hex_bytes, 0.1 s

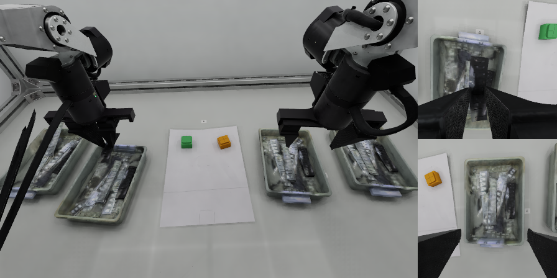R 197 309 273, 1 99 17, 100 0 -8, 87. L -239 336 307, 0 100 0, 100 0 3, 21. Camera 456, -2 73 68, 100 3 0

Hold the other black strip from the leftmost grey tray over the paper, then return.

8008008008008008000138028B57D87FE80B820E18
